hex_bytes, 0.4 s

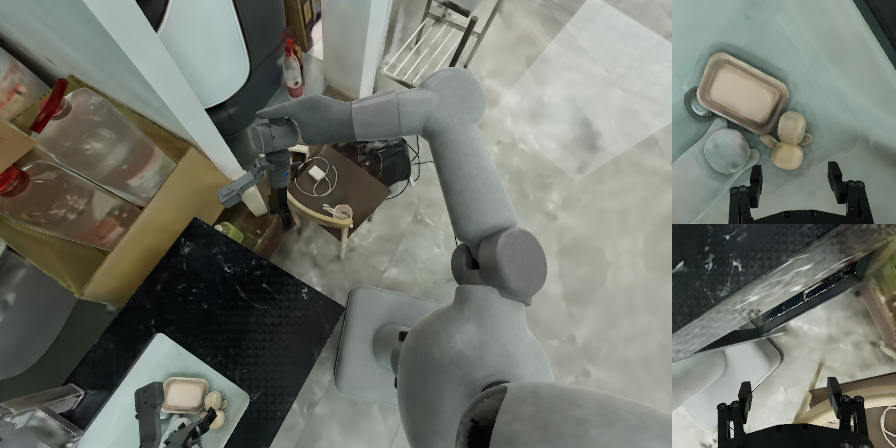R -157 725 253, -12 90 -41, -56 28 78, 69. L -332 765 -242, -15 98 15, 89 6 45, 62. Camera 750, 0 95 31, 100 0 0

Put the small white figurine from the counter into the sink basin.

8008008008008008000008537E455A7ED80780D000
